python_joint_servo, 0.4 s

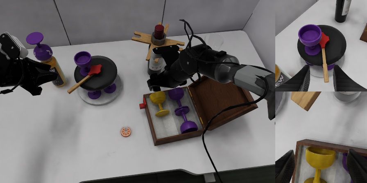R joints 24 107 -71 7 40 7, 378 -116 114, 29 26 -92, 26 -95 -18, 65. L joints 8 90 -61 -60 54 97, 385 210 223, 45 -62 -64, -81 -59 0, 29. Camera 17 1 694, 51 -5 -86, -10 -99 0
right.servo_j([0.426, 1.871, -1.240, 0.129, 0.705, 0.115])
right.gripper.move(0.065)
left.servo_j([0.137, 1.570, -1.073, -1.047, 0.937, 1.696])
left.gripper.move(0.029)

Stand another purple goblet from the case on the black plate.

right.servo_j([0.348, 1.921, -1.342, 0.126, 0.945, 0.147])
right.gripper.move(0.064)
left.gripper.move(0.030)
